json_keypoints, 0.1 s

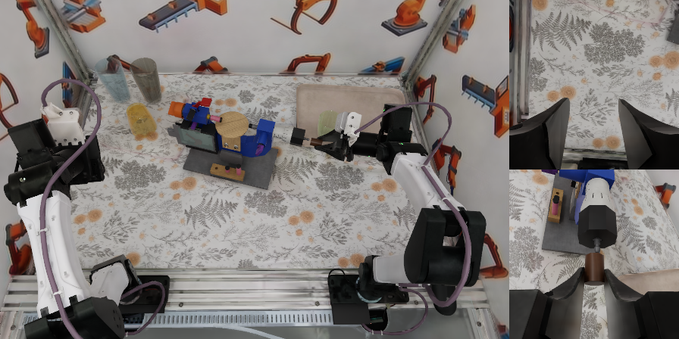R 331 -183 203, 33 91 -26, 92 -25 30, 20. L 237 376 234, 71 6 -71, 9 -100 0, 52. Camera -172 7 954, 49 -2 -87, -1 -100 2
{"right": {"points": [291.5, -291.5, 233.7, 313.1, -177.6, 197.0, 349.5, -187.5, 208.9]}, "left": {"points": [152.8, 368.9, 319.0, 240.7, 340.7, 234.4, 234.1, 412.0, 234.1]}}

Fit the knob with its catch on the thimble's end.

{"right": {"points": [292.3, -291.8, 236.0, 323.0, -180.3, 202.5, 341.3, -185.3, 208.6]}, "left": {"points": [152.8, 368.9, 319.3, 240.5, 340.3, 234.5, 234.0, 412.3, 234.2]}}
